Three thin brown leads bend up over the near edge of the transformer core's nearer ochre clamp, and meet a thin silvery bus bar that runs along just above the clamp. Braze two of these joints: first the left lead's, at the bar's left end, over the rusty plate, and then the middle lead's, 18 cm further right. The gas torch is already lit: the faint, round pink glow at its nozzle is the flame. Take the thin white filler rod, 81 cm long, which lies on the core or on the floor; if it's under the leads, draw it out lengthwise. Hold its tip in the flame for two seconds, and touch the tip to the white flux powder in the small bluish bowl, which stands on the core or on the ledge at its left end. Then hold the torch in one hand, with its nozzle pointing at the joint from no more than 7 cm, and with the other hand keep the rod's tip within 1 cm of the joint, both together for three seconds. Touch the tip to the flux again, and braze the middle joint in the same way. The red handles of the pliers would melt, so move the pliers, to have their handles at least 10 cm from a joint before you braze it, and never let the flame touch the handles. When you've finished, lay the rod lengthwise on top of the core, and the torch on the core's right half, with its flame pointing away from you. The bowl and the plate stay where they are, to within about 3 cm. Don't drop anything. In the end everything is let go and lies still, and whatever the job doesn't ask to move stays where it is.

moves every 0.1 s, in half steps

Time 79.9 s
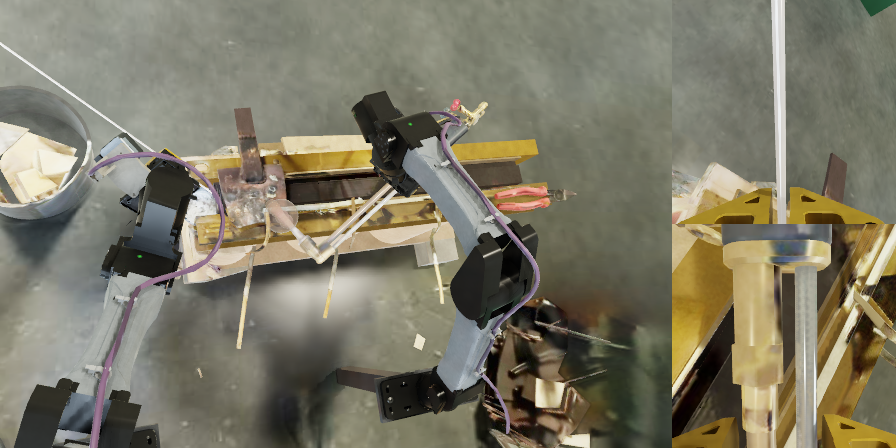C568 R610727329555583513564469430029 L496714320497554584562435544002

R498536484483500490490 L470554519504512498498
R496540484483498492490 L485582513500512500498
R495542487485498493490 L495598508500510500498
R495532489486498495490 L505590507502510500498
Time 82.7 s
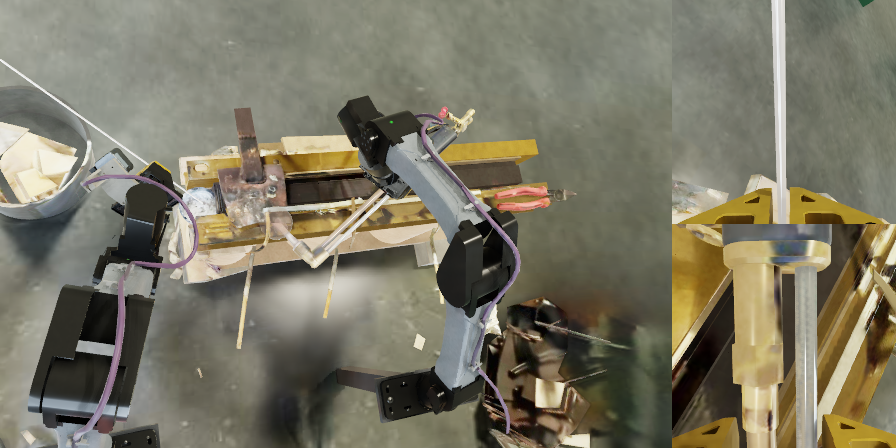C568 R609734328558581507563461433029 L493740323502550587563432538002

L499518492492500503498
L499518492492500503498
L499516492492500503498
L499516492492500503498
L499516492494500503498
L499514492494500501498
L499512494494500501498
L499512494494500501498
L499512494
L499512494
L499512494
L499512494
L499512494
L499510494
L499510494
L499510494
L499510494
L499510494
L499510494
L499510494
L499510494
L499480494
L499450494
L499450494
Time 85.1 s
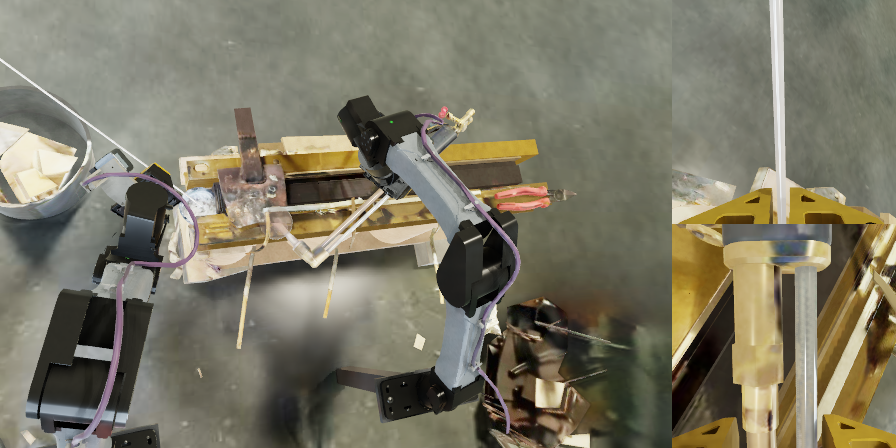C568 R609734328558581507563461433029 L493740322502555584564435541002

R502500500 L498422500
R504502500498500502490 L501390514512498499498
L500388522518498498498
L503358536527496494498
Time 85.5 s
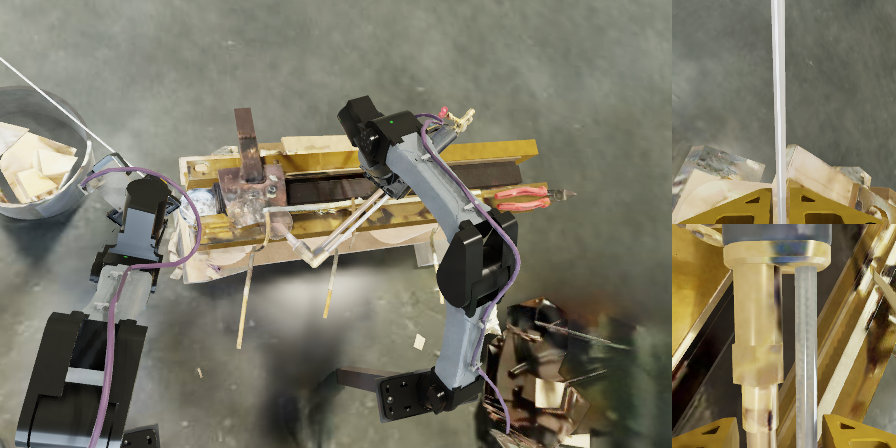C568 R609734328558581507563461433029 L491739317499564577567443548002

R502502500 L506336539529498491498
L510344539531500489498
L514358542536500485498
L515370552542500484498
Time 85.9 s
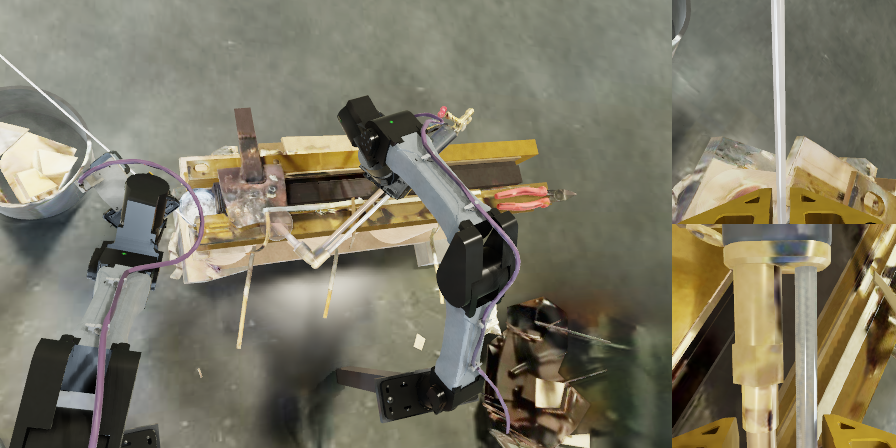C568 R609734328558581507564461434029 L490735314497569572569449552002

R502504500498502504490 L525350559546498482498
R502504500 L526342565550498483498
L524340569554498481498
L522342570556496481498
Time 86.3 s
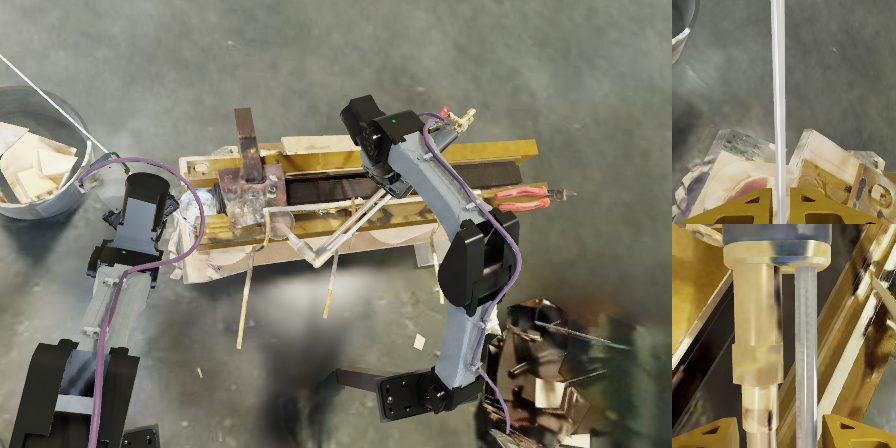C568 R610734328558581507563460434029 L490735313497572570569451553002

R496504500 L522350570554496481498
R494502499 L522352570554496481498
R496502500 L522350570556496481498
L518358566554496481498
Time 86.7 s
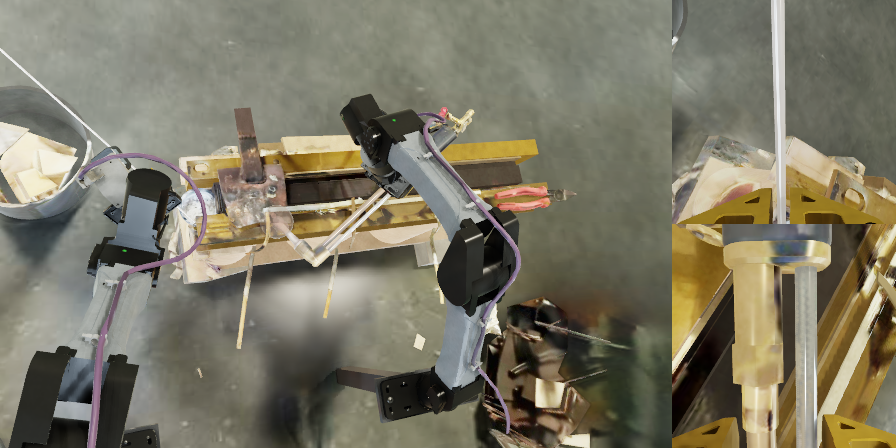C568 R609734328557582506564461433029 L491731315498569572568448552002

R500500498 L521362554546498484498
L538388542537498487498
L558416529527500490498
L575456517519500494498
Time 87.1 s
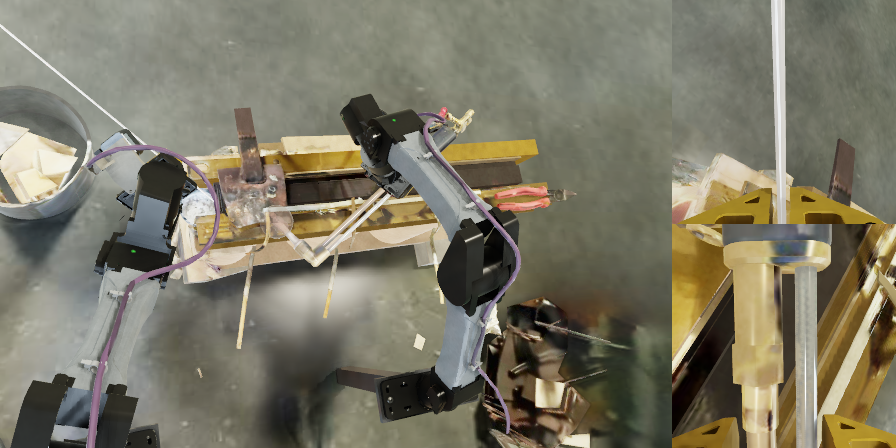C568 R609734328557582506564461433029 L499715320503558582565437542002

L575482509512496497498
L545490510512492499498
L539496514510488499498
L533504517510488501498
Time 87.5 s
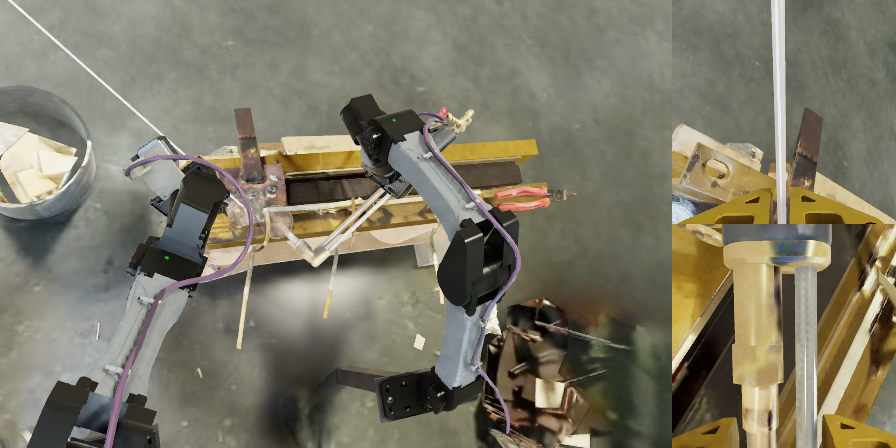C568 R609734328557582506564461433029 L510713319505556583565435539002

L534508519508488501498
L527514517506490501498
L519516516506490501498
L515516515506490501498
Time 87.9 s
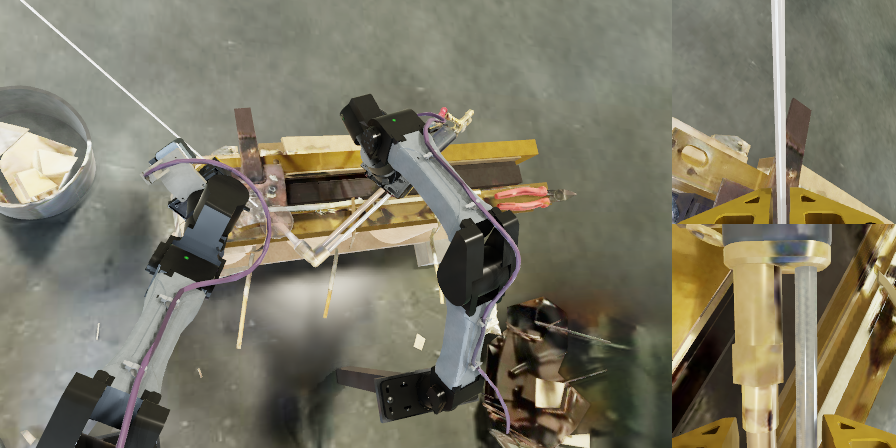C568 R609734328557582506564461433029 L516713319504555583565435540002

L517514516506492501498
L519514516506492501498
L515514515506492501498
L510514517506492501498
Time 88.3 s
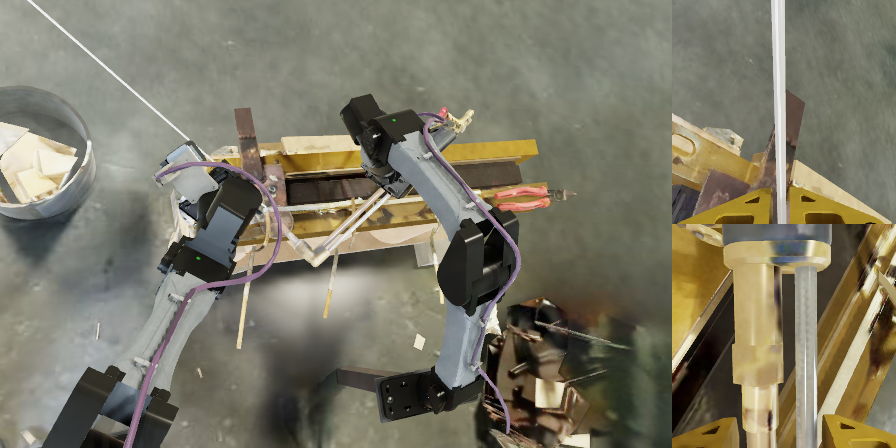C568 R609734328557582506564461433029 L519714319504555583565435540002

L511516515506494501498
L511516515506494501498
L508514517506494501498
L504512518506494501498
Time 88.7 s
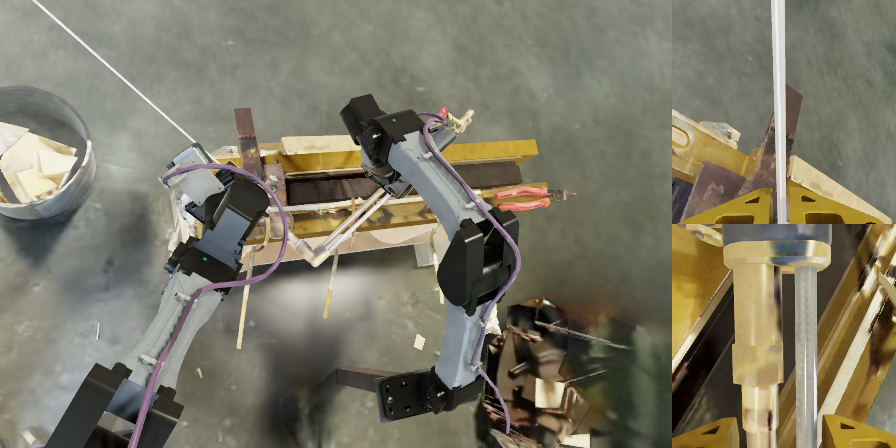C568 R609734328557582506564461433029 L522714318504555583565435540002

L498510518506492501498
L497512516506492501498
L497514516506494501498
L499514516506494501498
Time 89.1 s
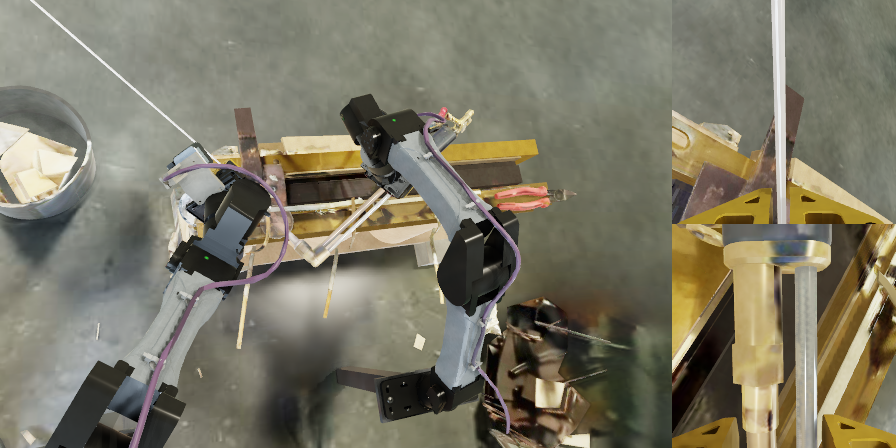C568 R609734328557582506564461433029 L522715319503555583565435541002

L499508514506496501498
L501496514508496499498
L503484512510498497498
L503486510508500497498
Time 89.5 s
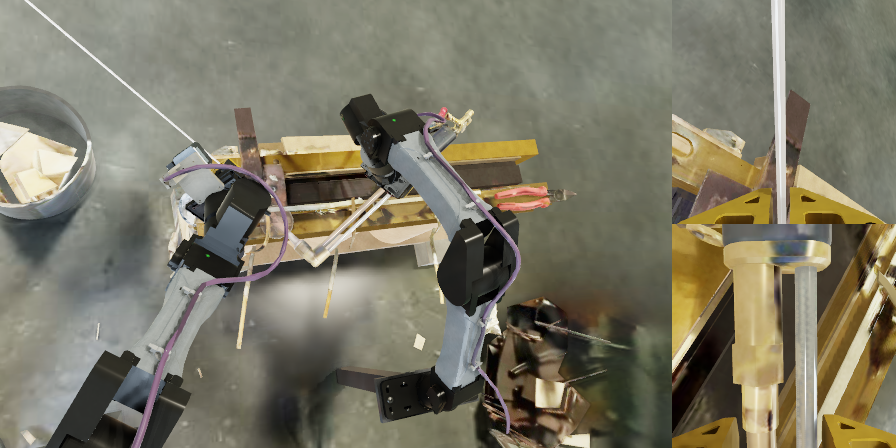C568 R609734328557582506564461433029 L521716320500554584564435541002

L504492504
hold
hold
L500504498
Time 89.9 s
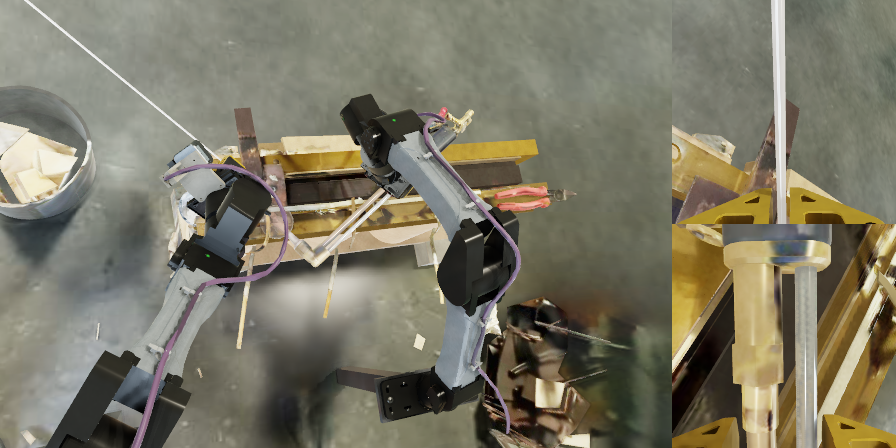C568 R609734328557582506564461433029 L522715321501552585564434540002

L500506498
L500506498
L500506498
L500506498
L500504498
L500504498
L500504498
L500520496
L500532496
L501532494
L501536492
L501532492
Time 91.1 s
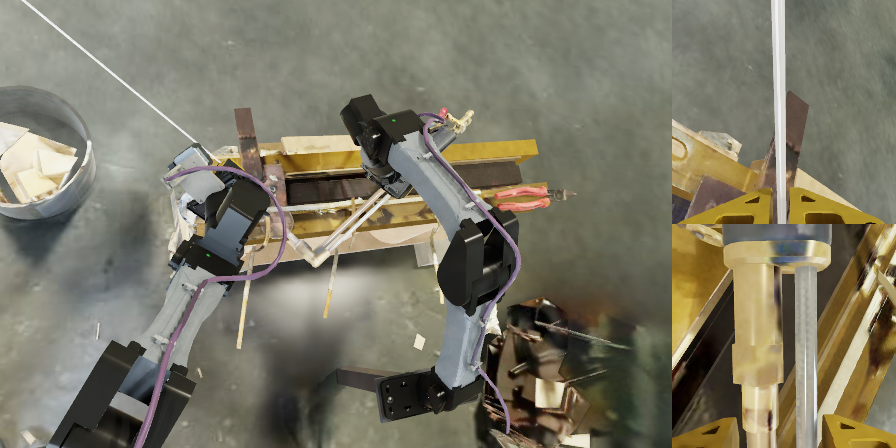C568 R609734328557582506564461434029 L522719321501553585564434540002

L501530492
L501528490
L499526490
L501526492
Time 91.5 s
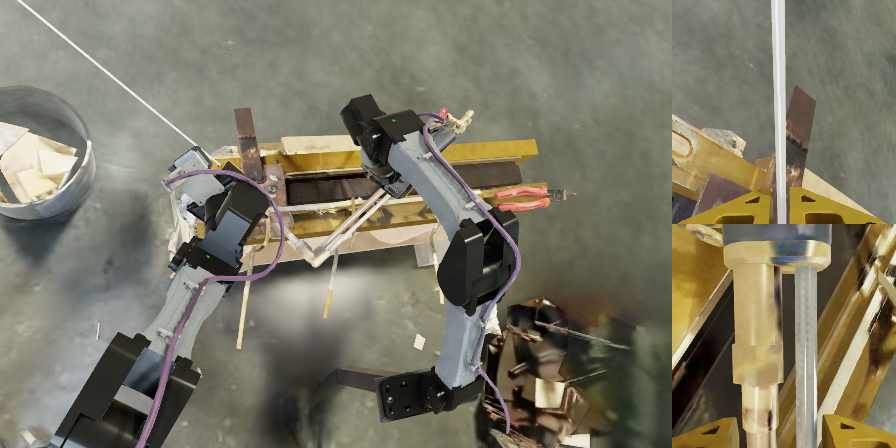C568 R609734328557582506564461434029 L522722321501553585564434540002

L499528492
L499524492
L499518492
L499512492
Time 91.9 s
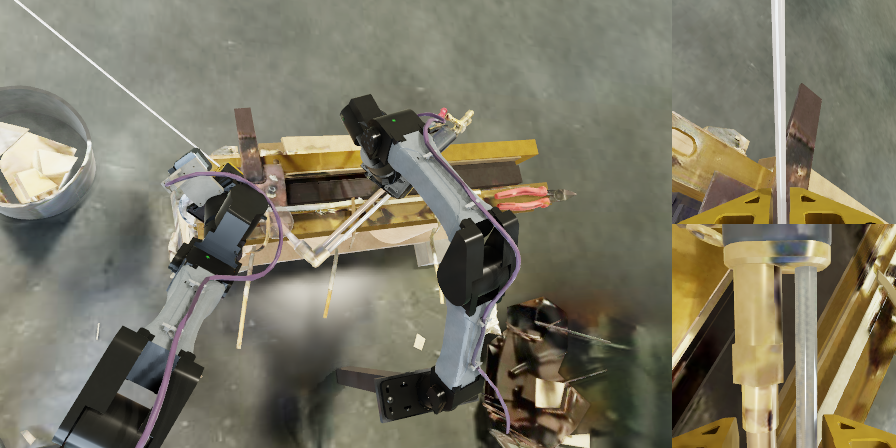C568 R609734328557582506564461434029 L522724321501552585564434540002

L499510492
L499512490
L497512490
L497510492
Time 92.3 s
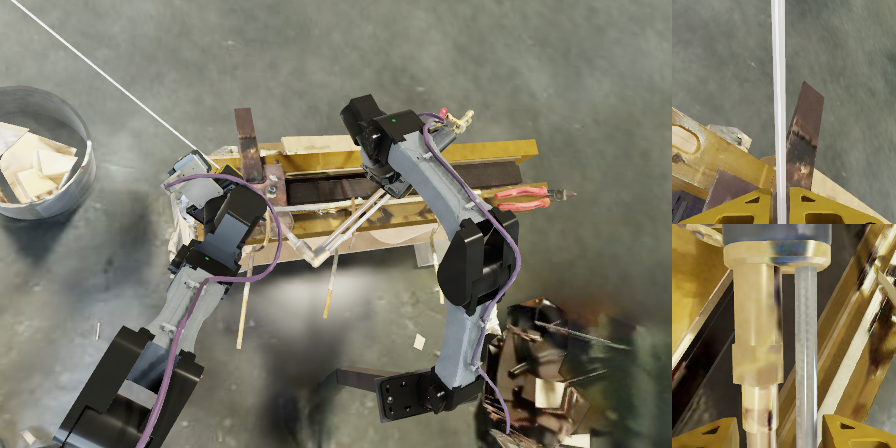C568 R609734328557582506564461434029 L522725320501553585564434540002

L498506496
hold
hold
hold
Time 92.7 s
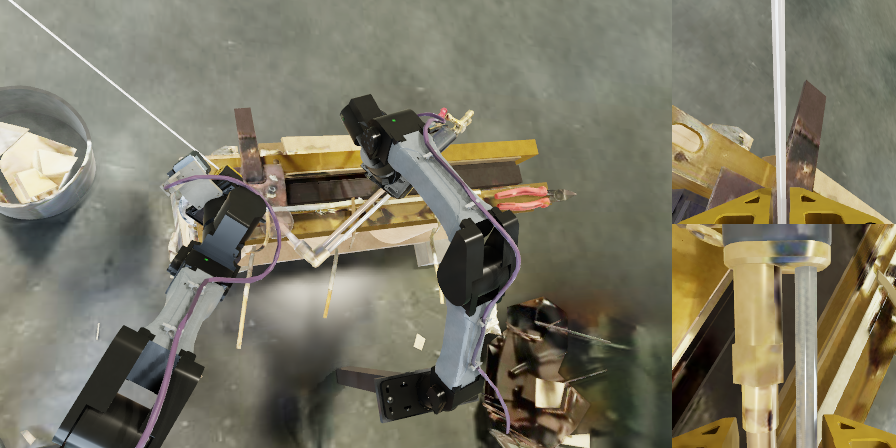C568 R609734328557582506564461434029 L522725320501552585564434540002

hold
hold
hold
hold
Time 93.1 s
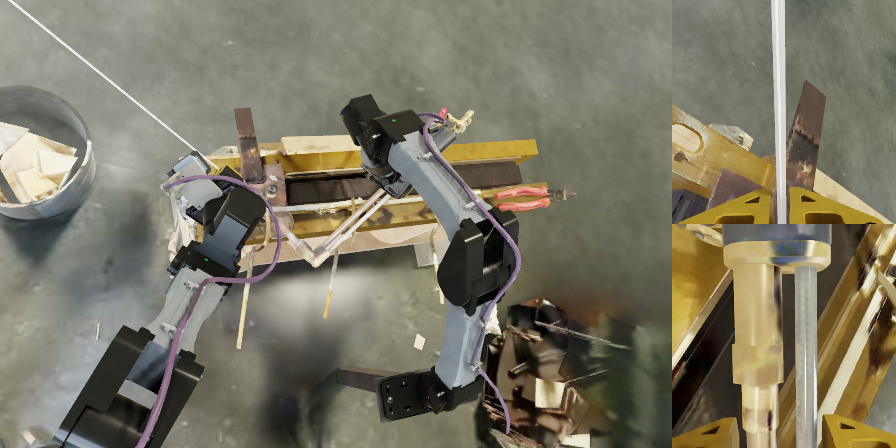C568 R609734328557582506564461434029 L522725320501552585564434540002

hold
hold
hold
hold
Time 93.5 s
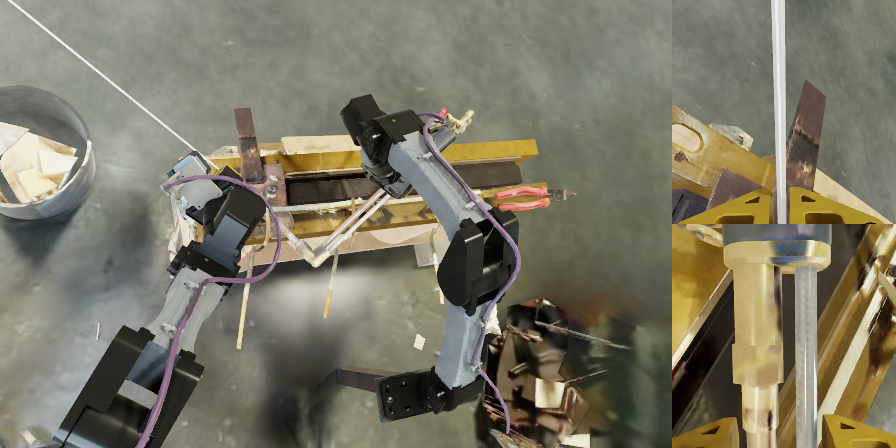C568 R609734328557582506564461434029 L522725320501552585564434540002

hold
hold
hold
hold
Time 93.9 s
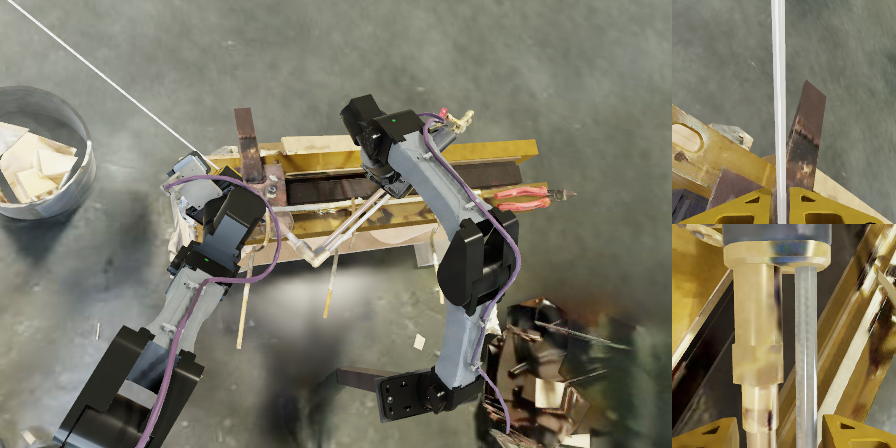C568 R609734328557582506564461434029 L522725320501552585564434540002

hold
hold
hold
hold
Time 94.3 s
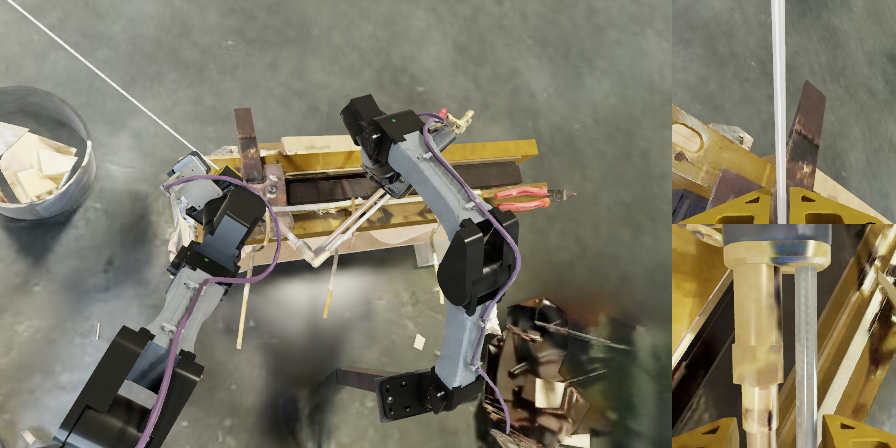C568 R609734328557582506564461434029 L522725320501552585564434540002

hold
hold
hold
hold
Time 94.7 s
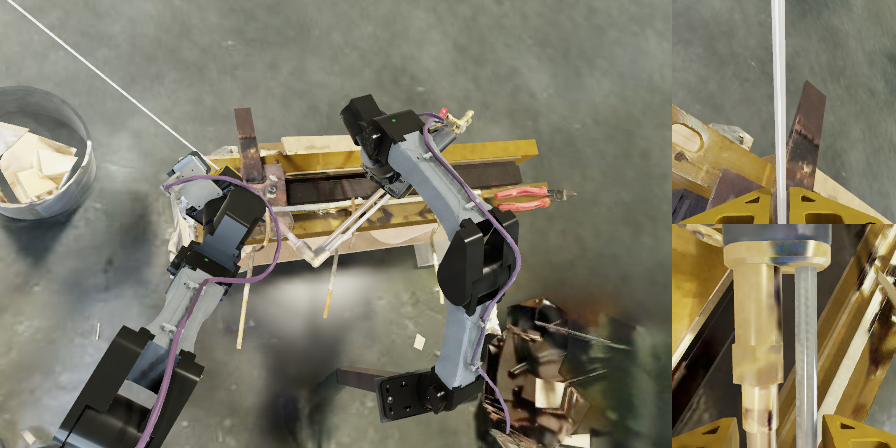C568 R609734328557582506564461434029 L522725320501552585564434540002

hold
hold
hold
hold
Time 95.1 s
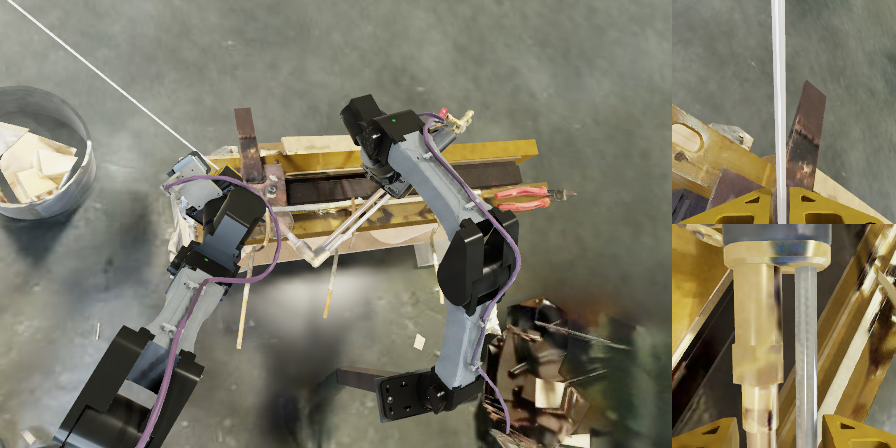C568 R609734328557582506564461434029 L522725320501552585564434540002

hold
hold
hold
hold
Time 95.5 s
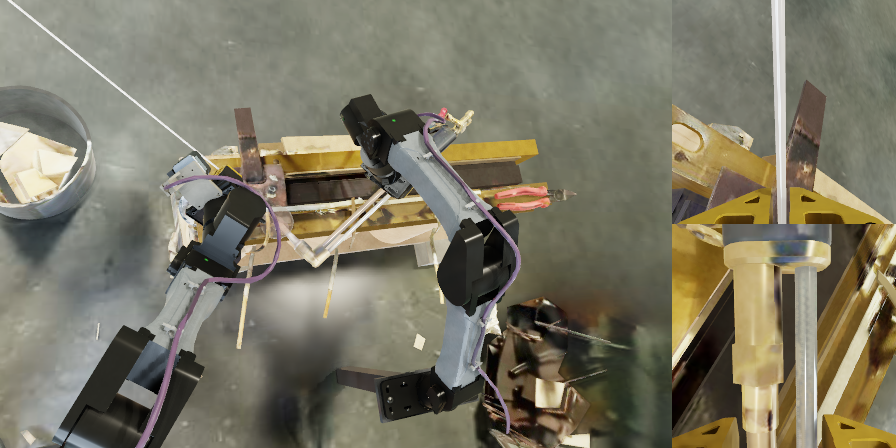C568 R609734328557582506564461434029 L522725320501552585564434540002

hold
L500504498
L500508498
L500508498
L500508498
L500508498
L500508498
L500508498
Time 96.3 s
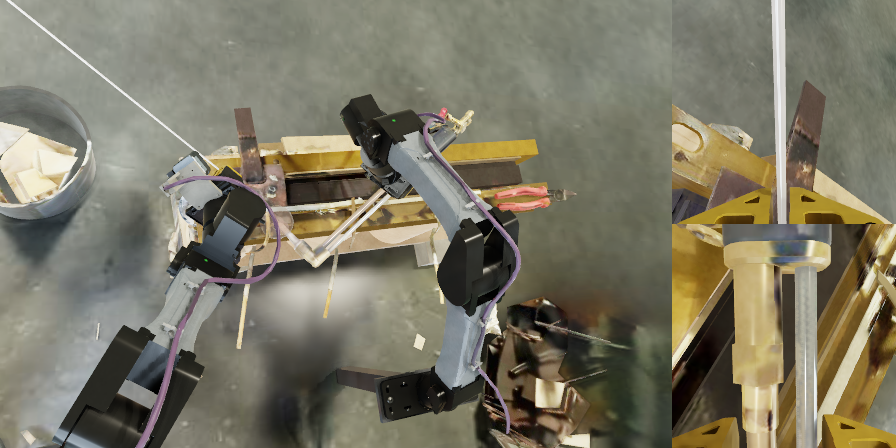C568 R609734328557582506564461434029 L522725320501552585563434540002

L500506498
L500508498
L500506498
L500506498
L500506498
L500506500
L500506500
L500506498
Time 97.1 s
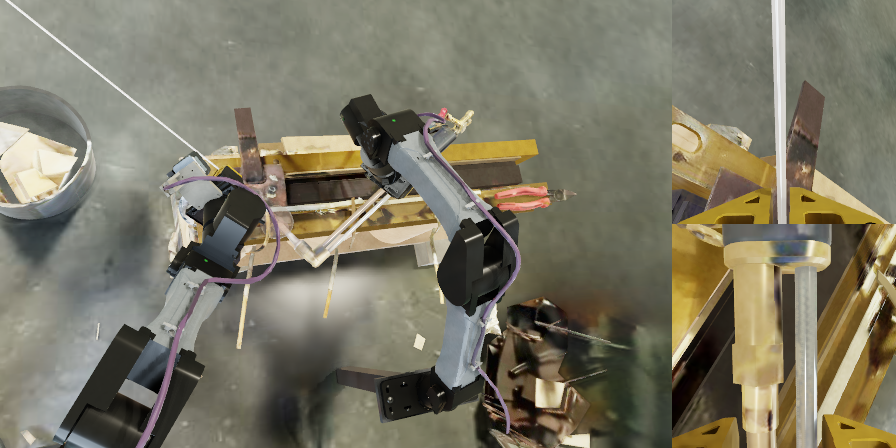C568 R609734328557582506564461434029 L522725320502552586563433539002

L500506498
L500506498
L500506498
R510480503 L498478498
R520462504 L498452498
R539452508 L492432497
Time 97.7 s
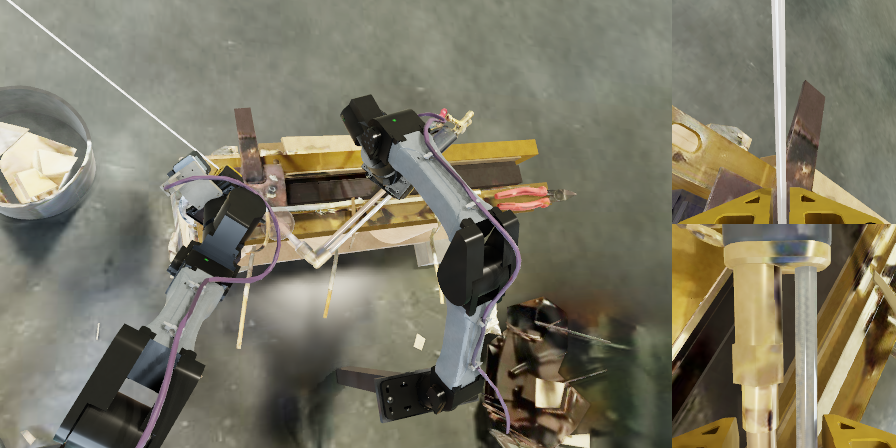C568 R610734327557582504564459435029 L522725320501553585564434540002

R555444513 L484412499
R572444521506502503490 L455412504504500500498
R582446526508500503490 L432408516510500497498
R560450522510498501490 L443406525519498494498
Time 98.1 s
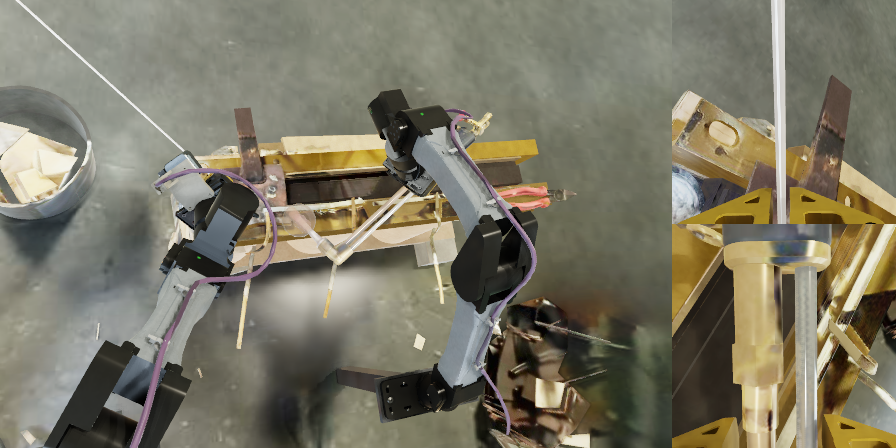C568 R619732328557582500562457435029 L518725317500560580567441545002

R556460521512496501490 L433412524521498494498
R552470527514496501490 L432426520519500494498
R545472530516496503490 L434430518519502492498
R557472537518496504490 L424430523523500492498
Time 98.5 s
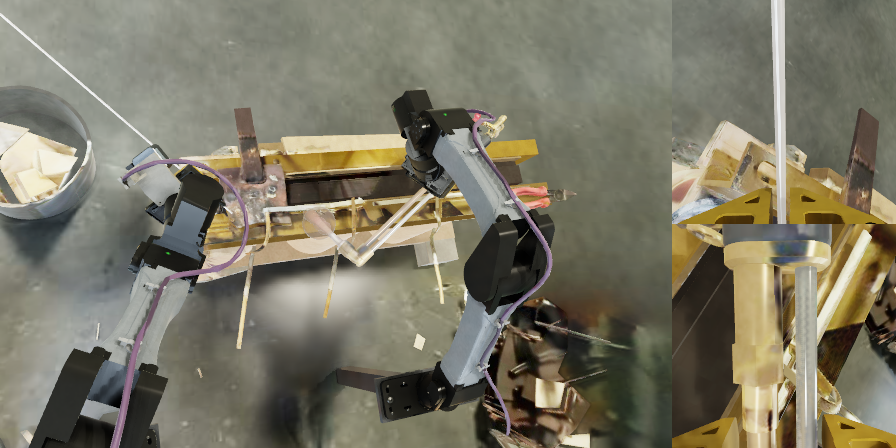C568 R630731328557582497562454437029 L504725318498562578566442548002

R572468543520498504490 L423430525527502492498
R584466544520498502490 L441444529529504493498
R588466546522498502490 L455450534533504491498
R574472545522496500490 L481466536535504491498
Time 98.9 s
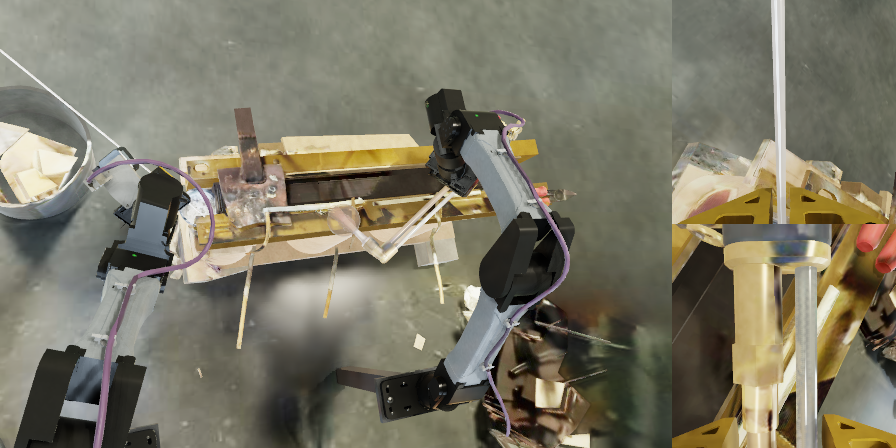C568 R642731329556583495562454436029 L494729316498564577566443550002

R558478546524494500490 L494488538533504493498
R536484546524494500490 L498506538529502495498
R522486546526494500490 L495516530524500496498
R514484547528496499490 L495498530524500496498
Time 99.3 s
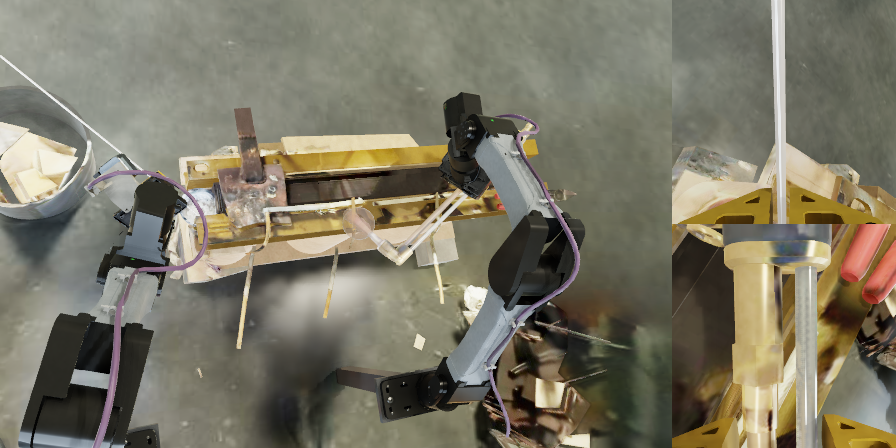C568 R650734329556583494563453438029 L494738317500562579566441547002

R508480547528496499490 L495472530527500494498
R508482547528498499490 L497468530525500494498
R512484547528500499490 L493474528522498496498
R514486545526500498490 L491482527520496498498
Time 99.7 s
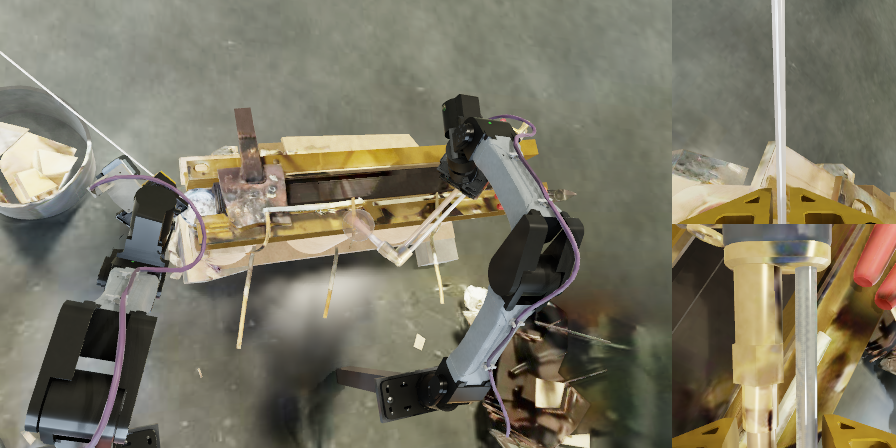C568 R650736330556583496564454439028 L495741319503558582565437542002

R514488543526500498490 L488486521516496499498
R514486543526500498490 L486486517514496501498
R512484541524500498490 L485492513512494501498
R510480543524502498490 L483498512510494501498
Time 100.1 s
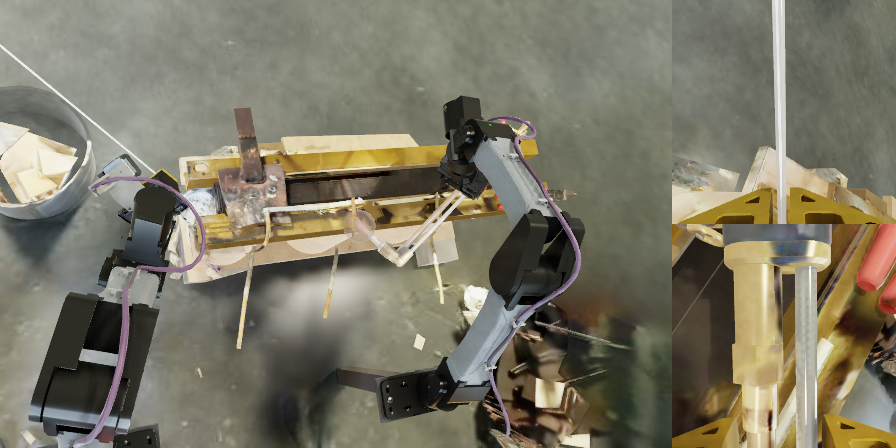C568 R651737330556583497564454439029 L496741320504555583565435540002

R508478543526502498490 L483502510508494503498
R508478543526502498490 L483506508506494503498
R508480543526502498490 L481504506504494502498
R506480541524502498490 L482502504504494502498
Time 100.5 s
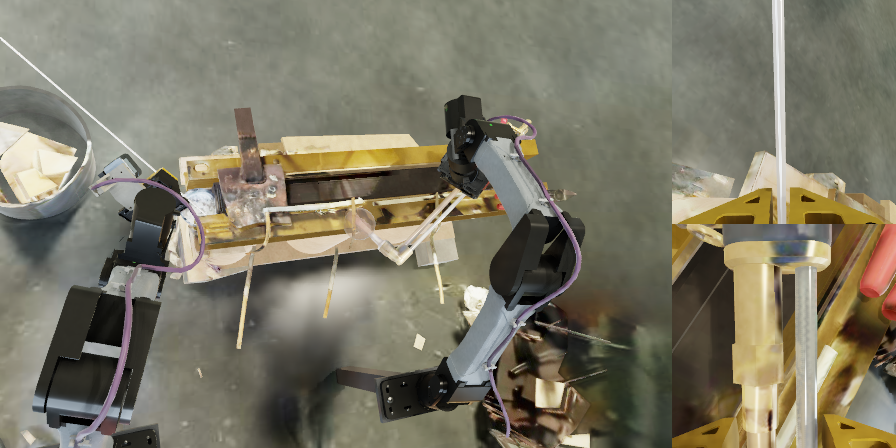C568 R651737331556583499564456437029 L496742321504553585564434538002

R505480535520500498490 L482500502502494504498
R503480528516500499490 L482500502502494504498
R502480522514500499490 L482500502502494504498
R501482516510500499490 L482500502502494504498
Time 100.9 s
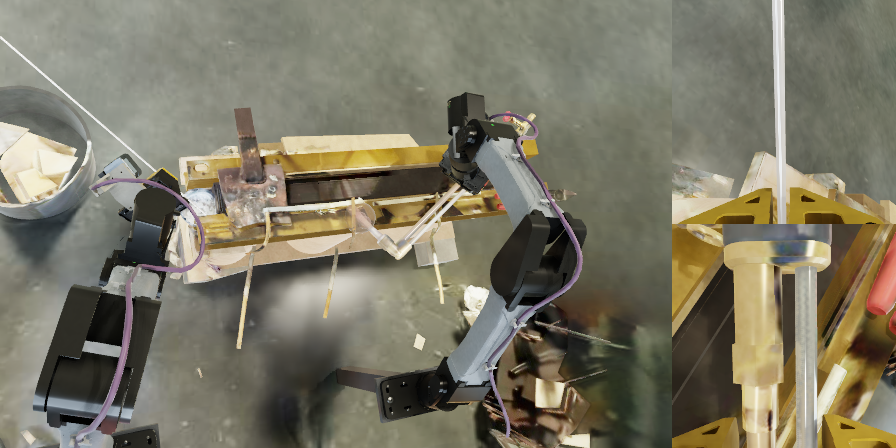C568 R652736334556583503564459435029 L496742321504553585564433538002

R501486510506500501490 L482500500502494504498
R501492506 L482500500502494504498
R500498504 L482500500502496504498
R500500504 L484500501500496504498
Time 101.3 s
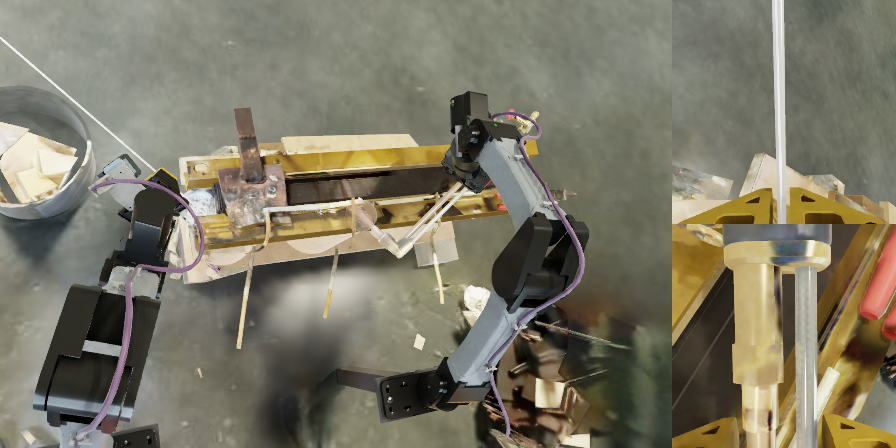C568 R652735334556583504564460434029 L496742321504552585564433538002

R498500504 L486500501
R498500504 L490500499
R498500504 L494500499
R498500504 L496500500
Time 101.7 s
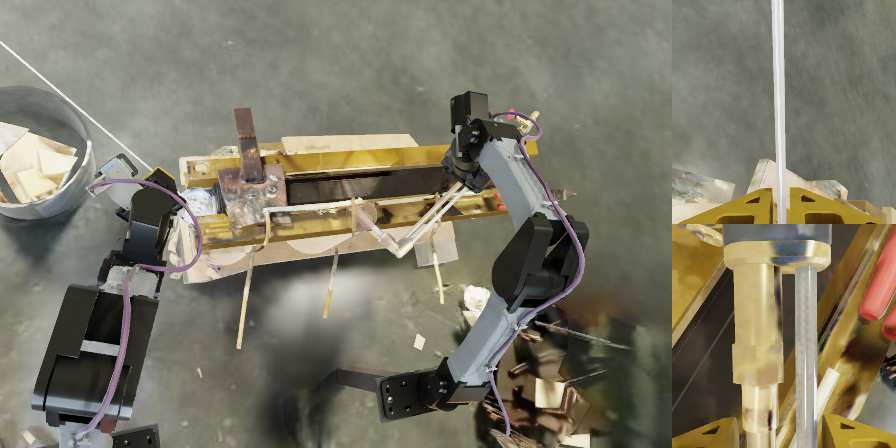C568 R652734335556583504564460434029 L495742321503552585564433539002

R498500504 L496500500
hold
hold
R498506498
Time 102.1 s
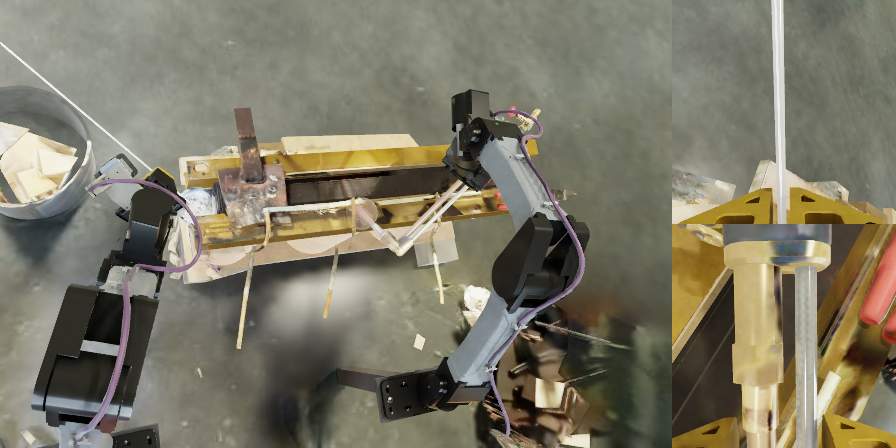C568 R652734335556583505564461434029 L494742322502552585564434539002

R498506498
R498506498
R498506498
R498506498
R498506498 L500464500
R498506498 L500432500
R498506498 L502400502
R498504498 L511372509507502495498
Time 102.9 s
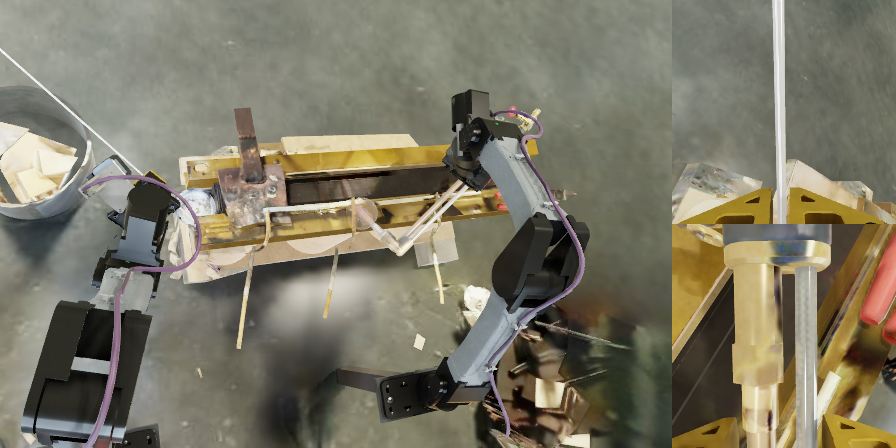C568 R652734335556583505564461434029 L490740318496559580567442546002

R498504498 L526348521515504487498
R498504498 L533364531522506484498
R498504500 L537358534524506482498
R500504500 L553368533524506480498
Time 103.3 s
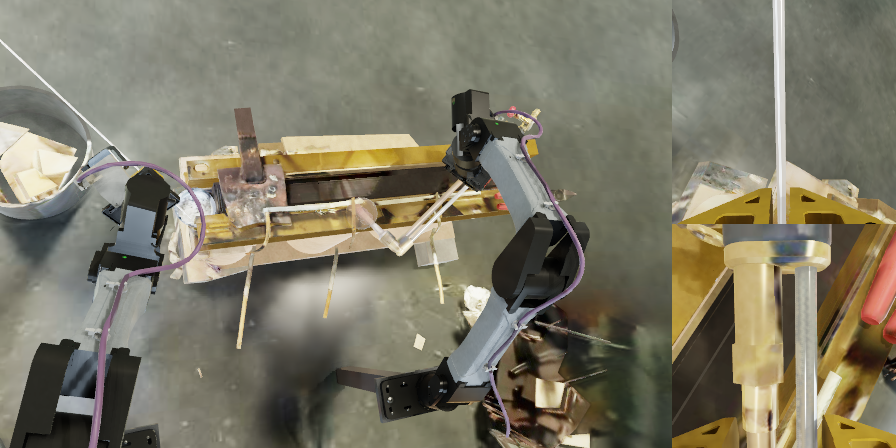C568 R652734335556583505564461434029 L489730317494562578569446548002

R500504500 L571362535524506480498
R500504500 L567370538528504479498
L591386537530504477498
L605404534528502475498
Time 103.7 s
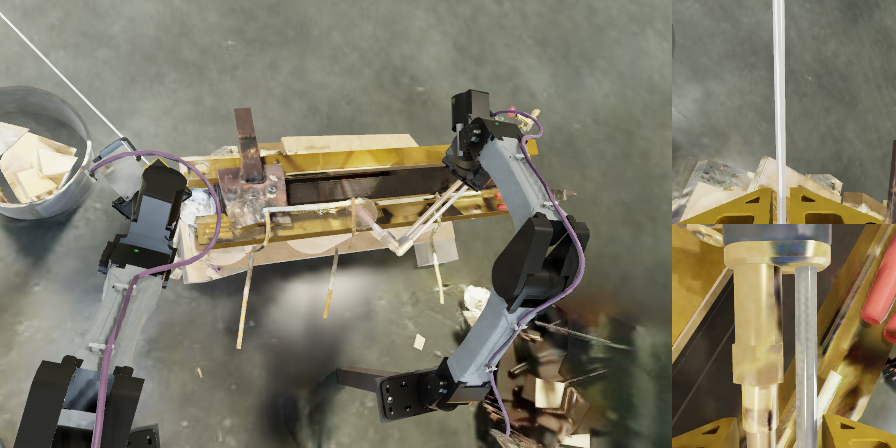C568 R652734335556583505564461434029 L495724318493563578571449548002

L603408536529502473498
L611414542529500471498
L611428542527498470498
L609440540525498470498
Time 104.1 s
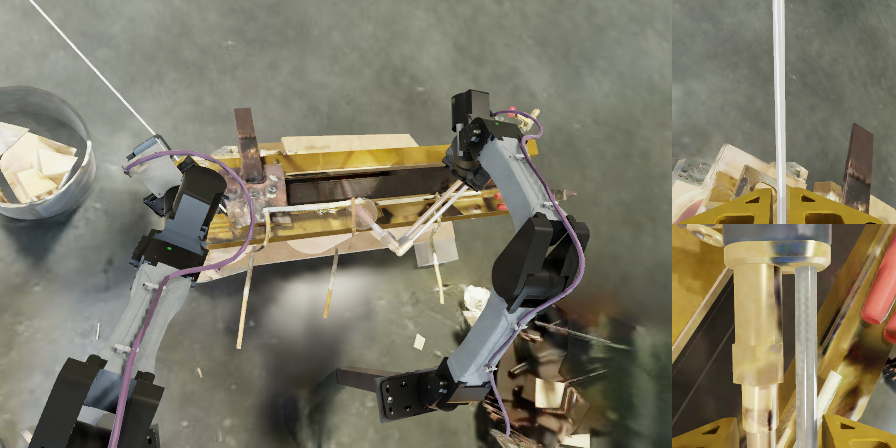C568 R652734335556583505564461434029 L505720320494560580572448545002

L621448535523500470498
L623446536521498470498
L617442537523496470498
L619442535521496468498
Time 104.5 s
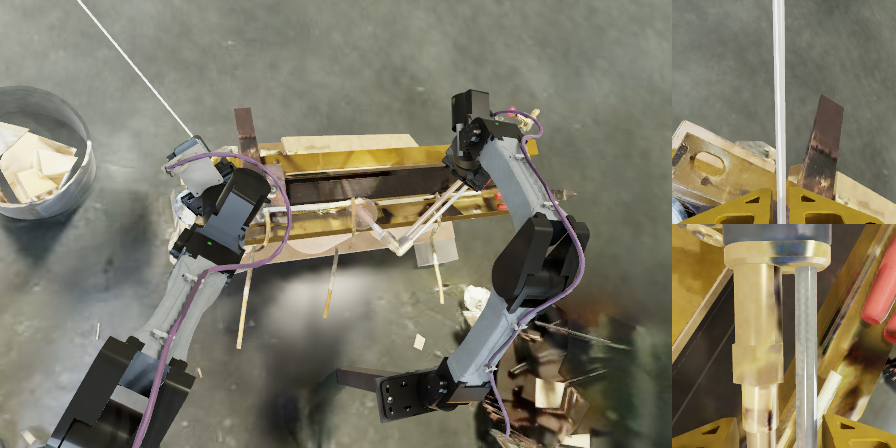C568 R652734335556583505564461434029 L520721322494559580574448544002

L619446533521496468498
L616448531519496468498
L620452529519498468498
L624454526517498467498
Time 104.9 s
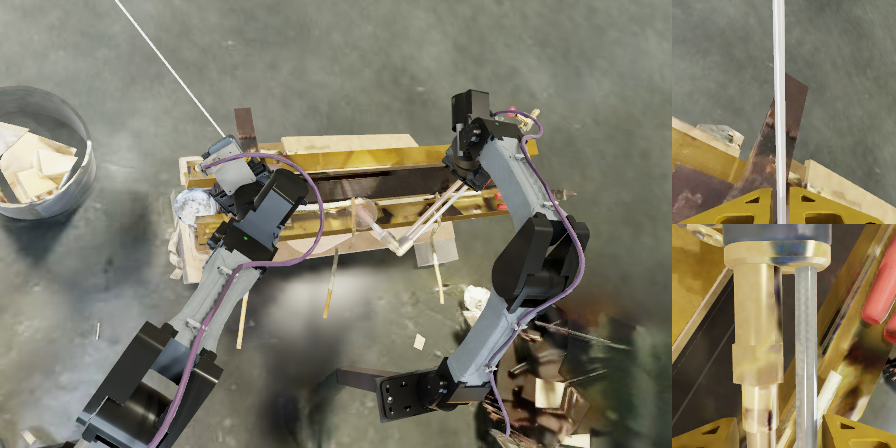C568 R652734335556583505564461434029 L532721324493558581574448543002

L618454525517498467498
L624456524517498467498
L621456521515498467498
L619458521515496465498
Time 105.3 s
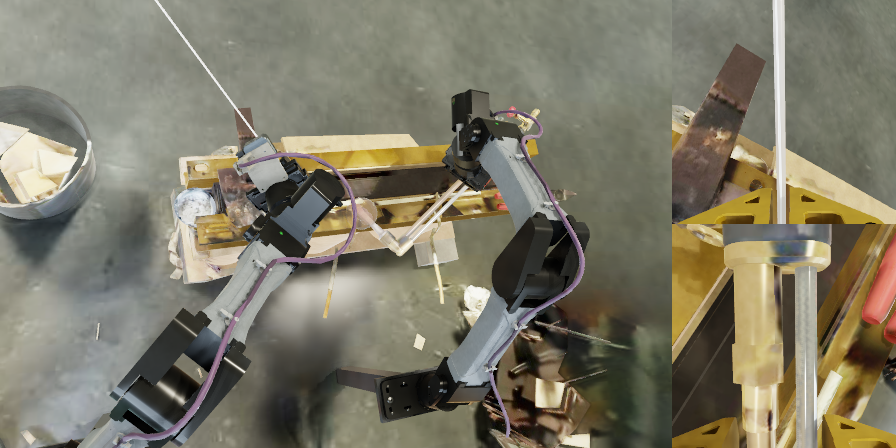C568 R652734335556583505564461434029 L545721327494557582574448542002

L595458515513498465498
L585460512513498467498
L579460511513498467498
L583458516513498467498
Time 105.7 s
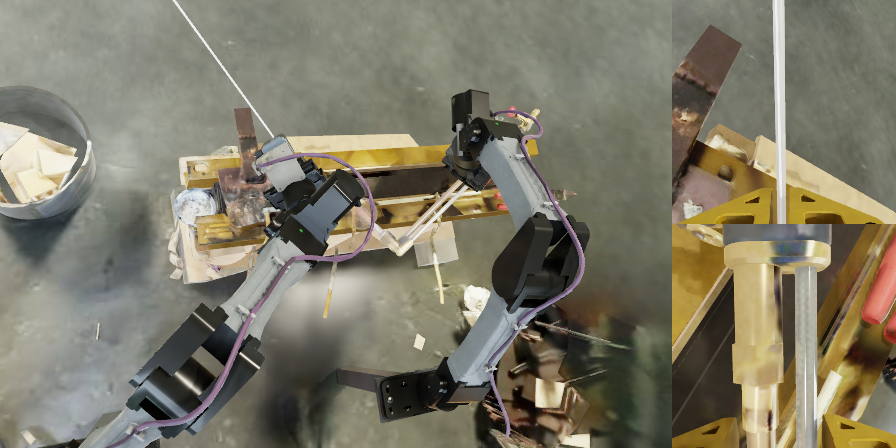C568 R652734335556583505564461434029 L550721328493557582574448543002

L583458512513500467498
L579458509513500467498
L574460507513500467498
L572460509513500465498
